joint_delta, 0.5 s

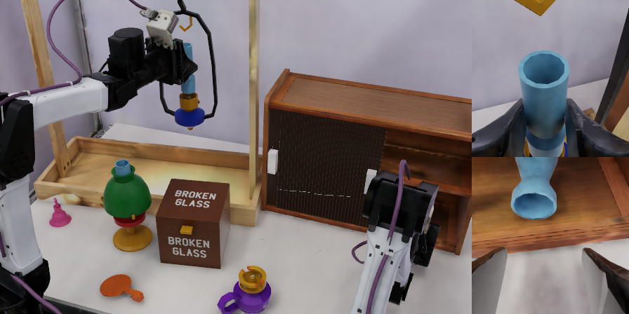R joints -11 119 33 79 -1 1, 454 -386 51, 98 -17 -14, -18 -98 -3, 62. L joints -15 95 84 12 2 0, 522 163 369, 96 -29 0, -29 -96 0, 29. Camera -545 -301 884, 79 26 -55, 31 -95 0

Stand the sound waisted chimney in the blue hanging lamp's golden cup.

R501500500496501501499 L508505494507509497479
